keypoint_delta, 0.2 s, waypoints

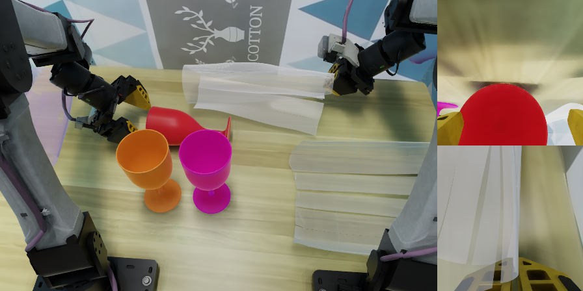R 227 511 494, -59 79 16, 20 -4 98, 2. L -190 525 419, 63 77 -5, 3 4 100, 83. Camera 568, -3 83 55, 100 4 0

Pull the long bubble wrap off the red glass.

R508495495503499520501496511 L501495495495501507493506498
